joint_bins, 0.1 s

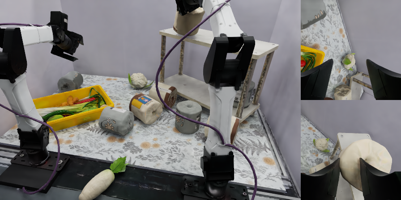R joints 16 106 136 -39 -17 -25, 479 -135 483, 83 53 -16, 55 -74 38, 39. L joints 6 87 77 -21 -12 -72, 462 359 276, 82 29 -49, 56 -25 79, 73. Camera -446 -198 597, 84 18 -52, 21 -98 0

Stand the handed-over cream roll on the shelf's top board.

129 128 125 131 129 128 0 131 131 127 128 123 117 207
